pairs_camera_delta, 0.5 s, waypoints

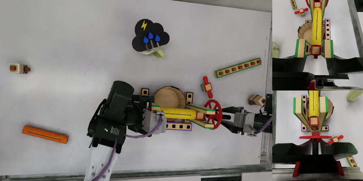R 300 93 666, -91 -11 41, 10 -99 -3, 29. L 43 75 618, 78 4 62, -7 100 3, 63. Camera 702, 16 5 -98

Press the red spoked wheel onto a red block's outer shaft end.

R: position x=-5 y=+6 z=-2 rotation rx=+0.6 ry=+0.1 rz=+0.1 grip=-12 | L: grip=-11
